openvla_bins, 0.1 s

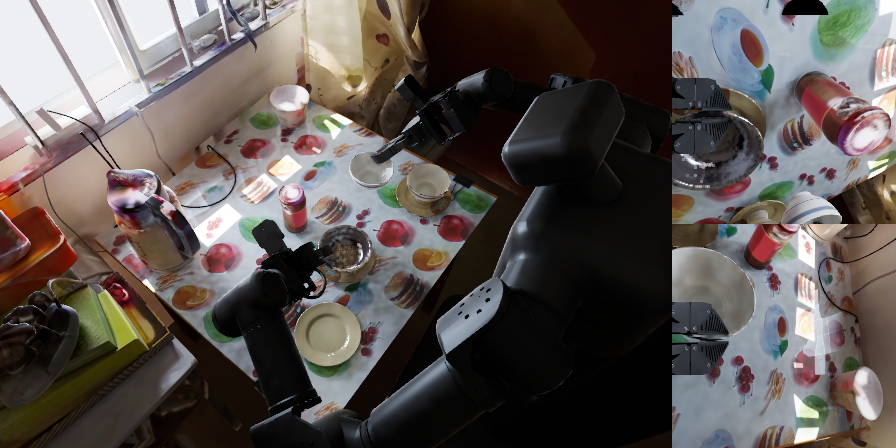R 111 -174 1186, -62 33 71, 46 -59 67, 7. L -31 76 1084, 27 -3 96, 79 -56 -24, 10. Camera 996, 0 -57 -82

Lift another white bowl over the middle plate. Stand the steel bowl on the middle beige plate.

124 135 121 128 126 123 0 127 131 132 128 128 128 0
